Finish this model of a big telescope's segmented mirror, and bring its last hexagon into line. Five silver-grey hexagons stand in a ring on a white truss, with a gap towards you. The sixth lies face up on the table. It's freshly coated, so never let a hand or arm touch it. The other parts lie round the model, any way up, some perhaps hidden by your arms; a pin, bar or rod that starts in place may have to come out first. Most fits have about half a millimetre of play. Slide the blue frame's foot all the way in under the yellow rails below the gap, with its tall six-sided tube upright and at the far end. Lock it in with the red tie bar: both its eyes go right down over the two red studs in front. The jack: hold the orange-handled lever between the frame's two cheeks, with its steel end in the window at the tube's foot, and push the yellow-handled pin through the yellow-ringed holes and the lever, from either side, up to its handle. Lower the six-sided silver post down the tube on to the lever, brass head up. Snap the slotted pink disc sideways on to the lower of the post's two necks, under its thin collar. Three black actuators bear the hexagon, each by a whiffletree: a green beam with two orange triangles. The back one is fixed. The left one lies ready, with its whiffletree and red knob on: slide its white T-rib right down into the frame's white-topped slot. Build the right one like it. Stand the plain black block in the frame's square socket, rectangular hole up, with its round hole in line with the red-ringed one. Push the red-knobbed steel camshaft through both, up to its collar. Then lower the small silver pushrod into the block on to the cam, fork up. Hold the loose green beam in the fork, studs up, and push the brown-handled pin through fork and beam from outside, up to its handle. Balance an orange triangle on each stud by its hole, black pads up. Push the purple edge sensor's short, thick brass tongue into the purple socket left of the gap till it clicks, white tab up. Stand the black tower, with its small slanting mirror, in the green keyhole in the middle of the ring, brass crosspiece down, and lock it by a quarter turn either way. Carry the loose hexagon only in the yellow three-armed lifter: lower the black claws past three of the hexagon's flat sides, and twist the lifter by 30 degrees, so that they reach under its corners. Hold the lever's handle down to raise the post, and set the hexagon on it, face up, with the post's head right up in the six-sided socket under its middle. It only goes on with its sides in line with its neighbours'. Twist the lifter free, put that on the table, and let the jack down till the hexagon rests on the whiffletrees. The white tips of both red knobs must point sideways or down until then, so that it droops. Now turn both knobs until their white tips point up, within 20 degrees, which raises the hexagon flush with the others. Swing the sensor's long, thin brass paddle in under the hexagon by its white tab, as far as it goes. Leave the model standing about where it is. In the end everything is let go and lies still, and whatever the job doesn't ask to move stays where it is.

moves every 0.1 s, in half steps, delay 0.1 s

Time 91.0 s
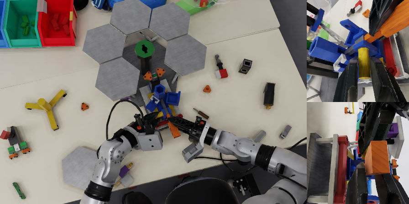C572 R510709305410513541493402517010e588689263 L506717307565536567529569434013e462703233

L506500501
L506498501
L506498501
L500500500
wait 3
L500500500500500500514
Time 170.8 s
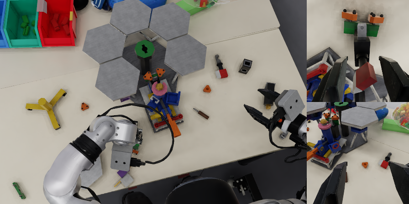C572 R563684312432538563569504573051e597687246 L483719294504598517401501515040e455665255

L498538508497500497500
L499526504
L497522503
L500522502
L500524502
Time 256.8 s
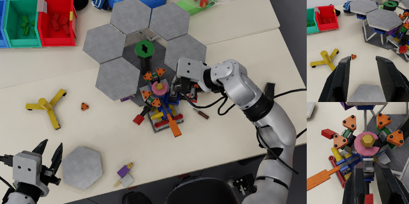C572 R515697323430571505514507599013e571671283 L447678280521538590598498479032e449667197

R504516501
R504516501
R503518503
R501522502
R504522501
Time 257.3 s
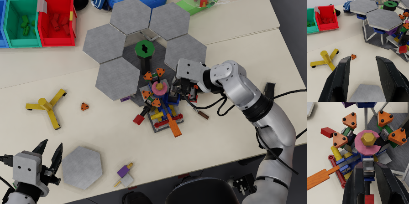C572 R515698323429571504513507599013e571671283 L447678280521538590598498479032e449667197

R500500500500500500490
hold
hold
hold
hold
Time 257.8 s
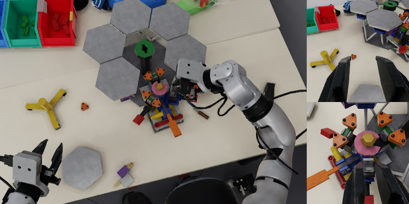C572 R514698323429570505513507599013e570671283 L447678280521538590598498479032e449667197

R501498502499502496490
R503494505498502493490
R505496503499502494490
R505502503
R504504501
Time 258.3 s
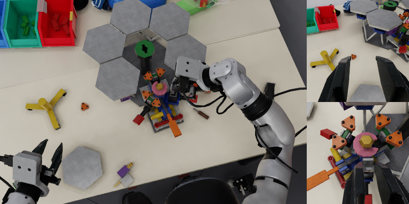C572 R514697323431572505514507599013e570670283 L447678280521538590598498479032e449667197

R504502501
R504502501
R504502501
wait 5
R502502499
R502504499498502501490
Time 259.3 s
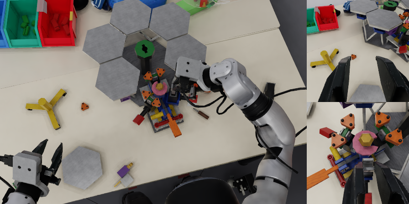C572 R515697323431572505515507599013e570670283 L447678280521538590598498479032e449667197

R502506499
R500504500
R498504500
R498506500
R498512500
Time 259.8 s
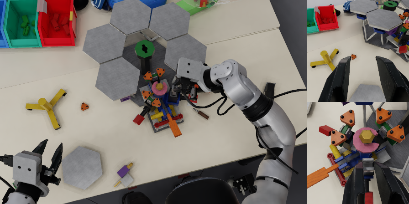C572 R516698323431572505515507599013e570671283 L447678280521538590598498479032e449667197

R498516500
R498514500
R498512500
R498514500
R498514500
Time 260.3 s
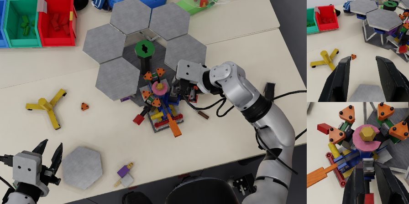C572 R515701323431572505515508599013e571672282 L447678280521538590598498479032e449667197

R498512500
R498512500
R498508500
R498504500
hold
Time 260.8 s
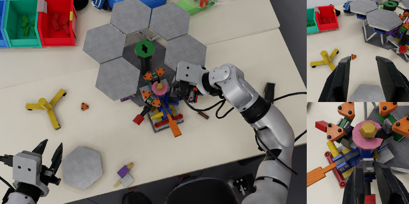C572 R515703323431572505515508599013e571674282 L447678280521538590598498479032e449668197

hold
R498502500500500500514 L487522486500488500489
R498502500500500500506 L472546471498478501489
L479542476496482501494
R511488498 L479544474493482502500
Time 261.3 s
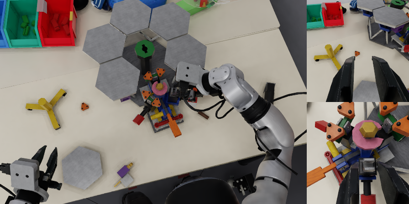C572 R516703323431572505515508599019e572673282 L443683276511538592599497489021e452672193

R523478497 L473552469494476501500
R528472496 L469556466494474501500
R530470495501504504500 L471558466494474501500
R533468492501508506500 L468562461494474501500
R533472490502508509500 L470560464494474501500
